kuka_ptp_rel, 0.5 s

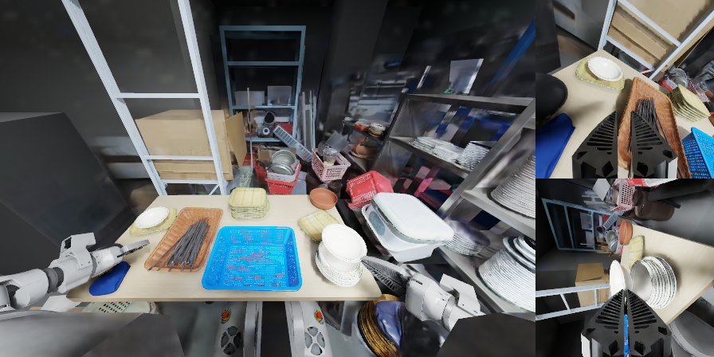R joints -135 -16 45 -122 118 -54 5, 152 -299 186, 81 47 -35, -30 -18 -94, 3. L joints 127 43 -47 -106 -83 35 -9, 250 539 118, 78 -10 -62, 25 -86 45, 28. Base. Camera -114 24 683, 84 0 -55, 0 -100 0

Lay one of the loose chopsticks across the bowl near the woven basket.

R: GRIP(0.0)
L: PTP_REL {A1 10.87, A2 2.87, A3 -5.88, A4 -10.41, A5 12.10, A6 0.32, A7 -2.67}
L: GRIP(32.5)
